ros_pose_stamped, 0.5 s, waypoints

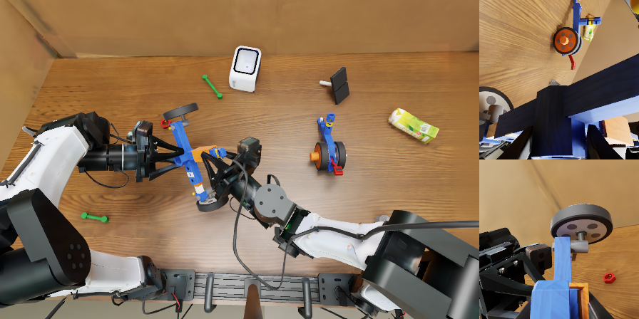R 268 100 230, 69 72 4, 63 -58 -52, 27. L 275 184 195, 18 -89 -43, 39 -34 86, 33. Camera 42 6 748, 38 5 -92, 2 -100 -5
right_pose: {position: {x: 0.2676, y: 0.1003, z: 0.2302}, orientation: {x: -0.687, y: -0.088, z: -0.563, w: 0.451}}
right_gripper: {position: 0.0266}
left_pose: {position: {x: 0.2749, y: 0.1843, z: 0.1951}, orientation: {x: 0.816, y: 0.217, z: -0.034, w: 0.534}}
left_gripper: {position: 0.0328}

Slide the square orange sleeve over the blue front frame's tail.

right_pose: {position: {x: 0.2651, y: 0.1053, z: 0.2210}, orientation: {x: -0.709, y: -0.097, z: -0.537, w: 0.446}}
right_gripper: {position: 0.0067}
left_pose: {position: {x: 0.2736, y: 0.1814, z: 0.1997}, orientation: {x: 0.807, y: 0.226, z: -0.038, w: 0.544}}
left_gripper: {position: 0.0117}
